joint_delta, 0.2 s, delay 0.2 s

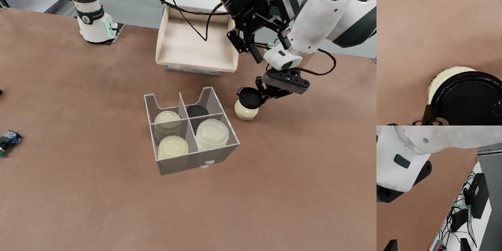R joints 40 33 14 -87 -10 175 -86, 537 185 346, 44 68 -59, 36 46 81, 68. L joints 2 8 -31 -138 5 144 -18, 433 288 104, -2 -2 -100, -24 -97 3, 1. Camera 932 5 567, -59 2 -81, -9 99 9

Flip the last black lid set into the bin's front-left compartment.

R446479574449500545432499 L577504530646216293852499
